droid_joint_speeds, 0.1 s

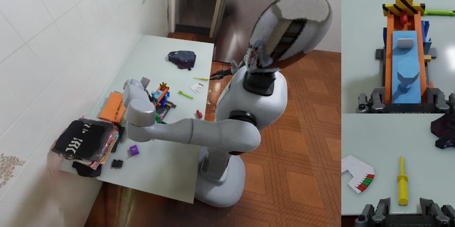R joints 29 -33 -118 85 63 25 -28, 204 -604 40, 81 11 -58, 13 -99 0, 44. L joints -37 -68 97 -79 -70 18 43, 504 -61 188, -6 -50 -86, -99 12 -1, 60. Camera 134 540 1041, 21 -53 -82, -93 -38 0

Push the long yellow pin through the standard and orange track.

[0.25, 0.13, -0.28, -0.07, 0.01, 0.00, 0.13, 0.61, 0.00, 0.00, 0.00, 0.00, 0.00, 0.00, 0.00, 0.81]
